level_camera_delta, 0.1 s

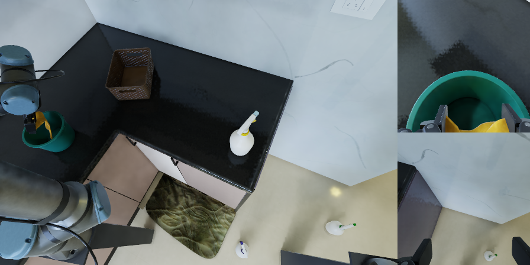R 591 334 233, 8 88 46, 99 -1 -15, 88. L -684 635 380, -49 85 -21, -40 0 92, 64. Camera 771, -7 89 45, 100 7 0

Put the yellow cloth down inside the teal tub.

L500547494498500503461
